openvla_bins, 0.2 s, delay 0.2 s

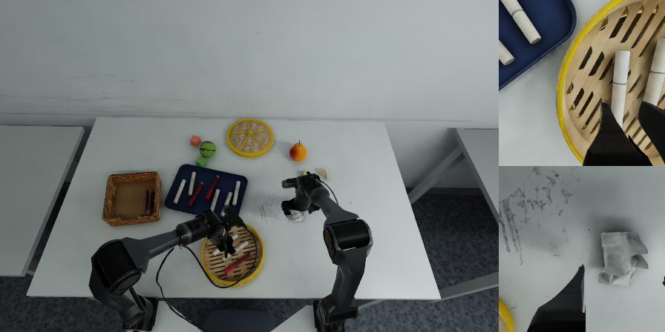R 185 174 1083, -1 55 84, 98 -14 11, 83. L -91 259 987, 8 45 89, 67 64 -39, 33. Camera 1045, 2 -54 -84

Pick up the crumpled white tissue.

128 130 131 128 128 128 210 128 128 128 128 128 128 83
